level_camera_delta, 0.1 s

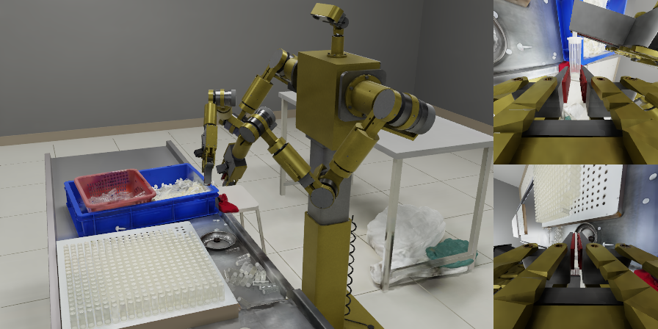R -137 701 1756, -1 68 -73, -26 70 66, 3. L -75 703 1764, -24 71 67, -25 -71 66, 14. Camera 894, 0 34 94, 100 0 0

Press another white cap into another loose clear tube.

R502500500500499498497 L498499496500499500496
